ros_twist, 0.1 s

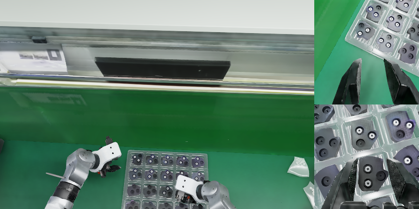R 243 -28 17, 16 61 -77, 97 -26 -1, 39. L 317 189 87, 23 -52 -82, -90 -43 2, 29. Camera 28 36 1013, 50 3 -87, 4 -100 -1

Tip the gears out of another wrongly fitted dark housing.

right_twist: {linear: {x: 0.000, y: 0.000, z: 0.000}, angular: {x: 0.00, y: 0.00, z: 0.00}}
right_gripper: {position: 0.039}
left_twist: {linear: {x: 0.000, y: 0.000, z: 0.000}, angular: {x: 0.00, y: 0.00, z: 0.00}}
left_gripper: {position: 0.030}
